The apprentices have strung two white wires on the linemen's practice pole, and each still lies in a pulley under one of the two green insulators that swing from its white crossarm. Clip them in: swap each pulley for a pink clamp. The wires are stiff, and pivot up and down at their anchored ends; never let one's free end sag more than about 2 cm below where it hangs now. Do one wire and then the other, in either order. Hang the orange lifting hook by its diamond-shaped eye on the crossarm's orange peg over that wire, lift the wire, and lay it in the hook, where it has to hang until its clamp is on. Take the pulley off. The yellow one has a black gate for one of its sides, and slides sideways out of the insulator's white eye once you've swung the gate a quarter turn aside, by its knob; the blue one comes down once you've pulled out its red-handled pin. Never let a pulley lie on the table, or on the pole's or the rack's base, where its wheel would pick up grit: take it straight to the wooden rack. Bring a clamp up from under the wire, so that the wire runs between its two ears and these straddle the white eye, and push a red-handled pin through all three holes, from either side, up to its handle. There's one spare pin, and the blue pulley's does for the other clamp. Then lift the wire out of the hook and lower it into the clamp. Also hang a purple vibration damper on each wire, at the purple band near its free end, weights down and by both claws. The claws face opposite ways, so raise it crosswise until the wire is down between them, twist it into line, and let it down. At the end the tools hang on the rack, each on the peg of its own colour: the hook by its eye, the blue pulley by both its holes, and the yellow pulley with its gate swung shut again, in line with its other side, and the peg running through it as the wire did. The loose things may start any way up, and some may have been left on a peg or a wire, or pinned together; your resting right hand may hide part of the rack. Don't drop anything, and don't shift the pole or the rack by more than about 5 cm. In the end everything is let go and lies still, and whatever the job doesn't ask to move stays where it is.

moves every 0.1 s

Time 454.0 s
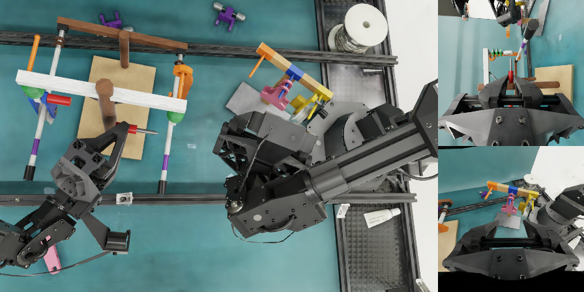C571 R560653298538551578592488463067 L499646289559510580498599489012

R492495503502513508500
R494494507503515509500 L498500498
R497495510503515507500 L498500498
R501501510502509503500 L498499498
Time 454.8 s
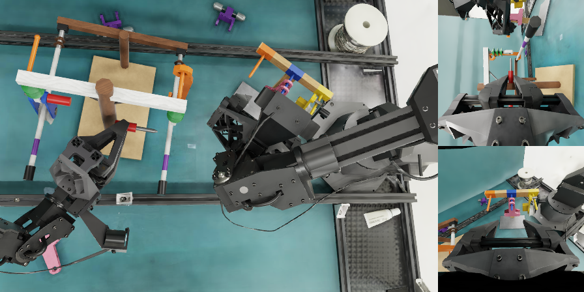C571 R558652303544554571584502446067 L499646290559510580498599489012

R508507507501500497500
R508507507501500497500
R506505505
R505503503
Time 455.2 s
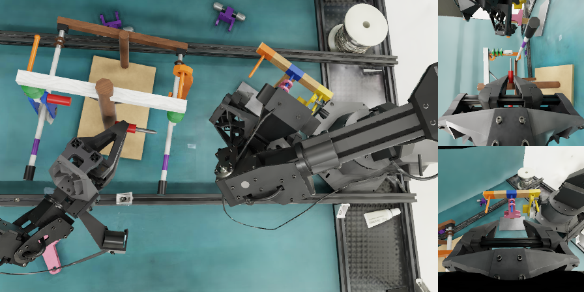C571 R559654305544554571584502446067 L499646289560510580498599489012

R504502502501500497500
R504502501
R504502501501500497500
R504502501501500497500
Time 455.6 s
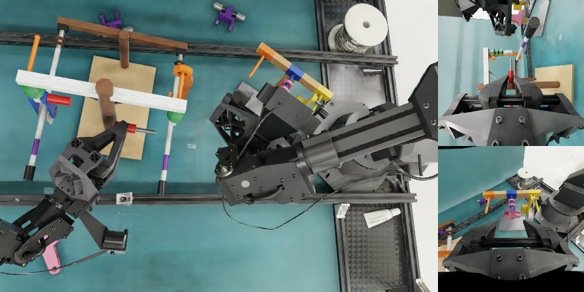C571 R559654305544554571584502446067 L499646289560510580498599489012

R504502501501500497500
R504502501501500497500
R504502501501500497500
R504502501501500497500
